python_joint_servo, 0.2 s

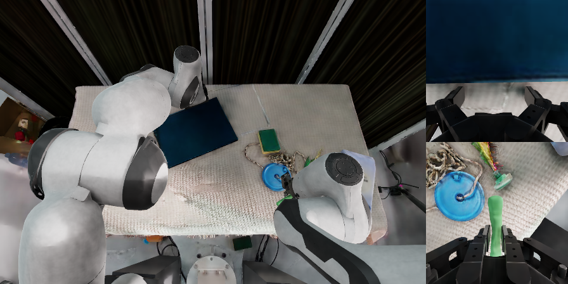R joints 17 -15 -17 -168 -10 154 17, 329 -237 108, 0 0 -100, -80 -60 0, 16. L joints -11 50 0 -89 8 143 92, 710 130 8, 10 7 -99, -45 89 2, 85. Camera 195 5 869, 37 2 -93, 6 -100 0
right.servo_j([0.289, -0.258, -0.295, -2.941, -0.171, 2.686, 0.301])
right.gripper.move(0.016)
left.servo_j([-0.194, 0.872, 0.007, -1.546, 0.131, 2.498, 1.599])
left.gripper.move(0.085)

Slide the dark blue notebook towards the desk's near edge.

right.servo_j([0.289, -0.256, -0.295, -2.939, -0.171, 2.686, 0.301])
right.gripper.move(0.000)
left.servo_j([-0.200, 0.861, 0.010, -1.571, 0.132, 2.536, 1.581])
